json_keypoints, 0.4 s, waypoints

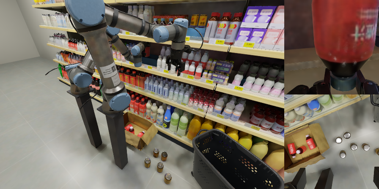R 332 -479 955, 13 4 -99, -36 -93 -9, 88. L 727 7 1044, 97 24 6, -24 97 0, 33. Camera -455 -775 1298, 69 49 -54, 58 -81 0
{"right": {"points": [317.2, -484.4, 1073.4, 351.8, -429.2, 959.2, 312.8, -529.0, 949.8]}, "left": {"points": [610.5, -22.1, 1036.7, 720.4, 32.3, 1044.4, 733.1, -18.8, 1044.4]}}

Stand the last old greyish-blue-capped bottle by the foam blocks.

{"right": {"points": [359.4, -371.4, 995.4, 392.8, -308.0, 885.1, 351.6, -406.0, 868.8]}, "left": {"points": [453.8, -36.0, 1039.3, 573.0, -21.4, 1047.9, 573.8, -41.4, 1047.9]}}
